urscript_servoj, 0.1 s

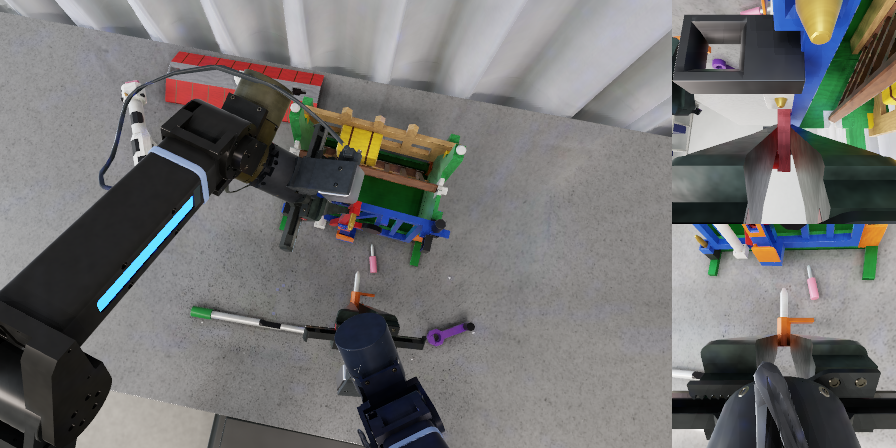R joints 34 117 41 19 5 -147, 335 -47 68, 51 24 -83, 6 -97 -24, 12. L joints -15 143 116 -51 50 74, 463 -9 175, -7 -77 -63, 100 -9 0, 10. Camera 311 -16 768, 21 3 -98, 18 -98 1
servoj([0.5980, 2.0350, 0.7208, 0.3335, 0.0918, -2.5689]) # right
rq_move(218) # right
servoj([-0.2666, 2.5025, 2.0319, -0.8824, 0.8666, 1.2891]) # left
rq_move(226) # left

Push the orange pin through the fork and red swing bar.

servoj([0.6237, 2.0848, 0.8851, 0.2297, 0.1000, -2.4133]) # right
rq_move(255) # right
rq_move(255) # left
